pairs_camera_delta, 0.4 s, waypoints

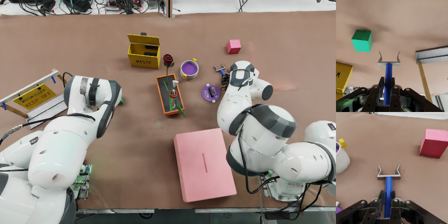R 336 -208 1165, -27 -37 89, 93 -36 13, 16. L -366 -89 968, -20 -35 92, -95 30 -9, 15. Camera 1045, 0 -34 -94

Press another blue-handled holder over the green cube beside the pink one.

R: position x=+3 y=+2 z=-3 rotation rx=+0.2 ry=+0.2 rz=-0.1 grip=-16 | L: position x=+57 y=-17 z=-13 rotation rx=+2.7 ry=+0.4 rz=+5.3 grip=-15
